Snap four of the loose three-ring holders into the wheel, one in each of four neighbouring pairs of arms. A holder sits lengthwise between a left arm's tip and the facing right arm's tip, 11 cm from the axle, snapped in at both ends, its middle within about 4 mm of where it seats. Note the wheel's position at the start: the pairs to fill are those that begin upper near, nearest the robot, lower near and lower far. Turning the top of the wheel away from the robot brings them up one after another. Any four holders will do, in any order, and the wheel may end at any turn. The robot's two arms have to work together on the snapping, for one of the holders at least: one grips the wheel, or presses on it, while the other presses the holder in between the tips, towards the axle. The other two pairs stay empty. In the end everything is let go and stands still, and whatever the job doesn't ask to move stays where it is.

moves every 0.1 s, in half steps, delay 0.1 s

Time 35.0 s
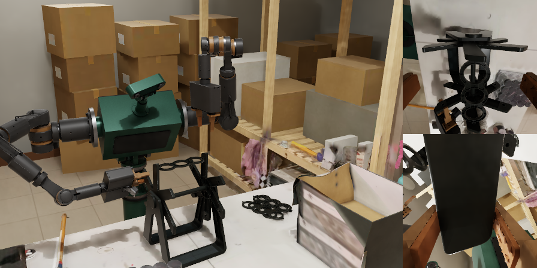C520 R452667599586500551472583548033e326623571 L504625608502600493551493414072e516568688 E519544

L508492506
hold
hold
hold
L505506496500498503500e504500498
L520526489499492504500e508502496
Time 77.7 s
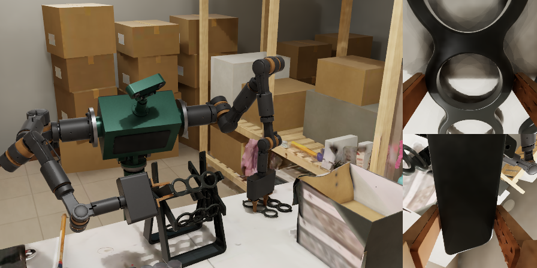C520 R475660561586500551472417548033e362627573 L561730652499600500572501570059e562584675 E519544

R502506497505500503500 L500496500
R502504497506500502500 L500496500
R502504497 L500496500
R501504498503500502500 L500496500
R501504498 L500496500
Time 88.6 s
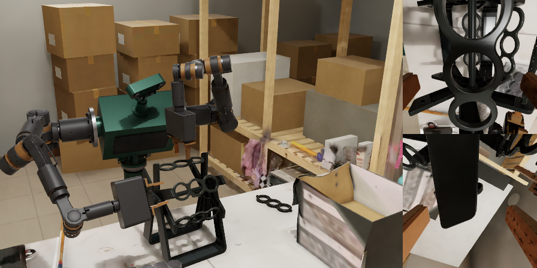C520 R470660556586499551476411538054e361629572 L484643594505600495551493414072e503582670 E519544

R480470486 L520460527
R481472489 L519464528
R484478491 L515472523
R490484493 L512480518
R495492497 L506490509
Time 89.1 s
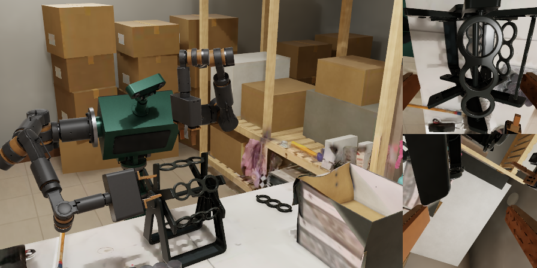C520 R466653553586499551477411538054e358625572 L488634600505600495551493414072e506576677 E519544

hold
hold
hold
hold
hold
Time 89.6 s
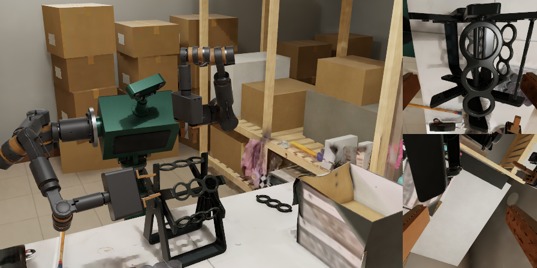C520 R465652553586499551477411538054e357624572 L489633601505600495551493414072e507575678 E519544

hold
hold
hold
hold
hold
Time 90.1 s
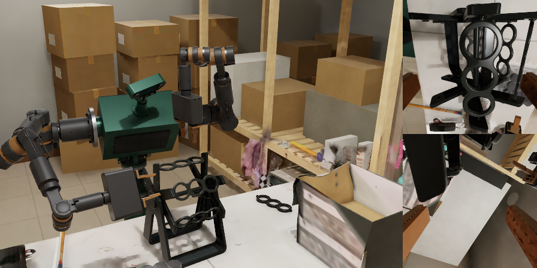C520 R465652553586499551477411538054e357624572 L489633601505600495551493414072e507575678 E519544

hold
hold
hold
hold
hold
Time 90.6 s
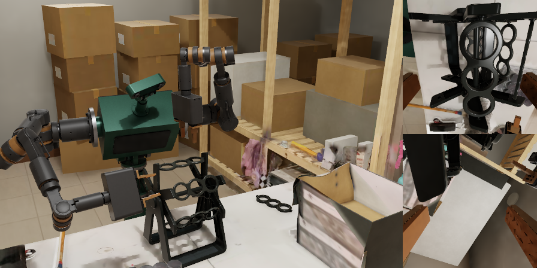C520 R465652553586499551477411538054e357624572 L489633601505600495551493414072e507575678 E519544

done
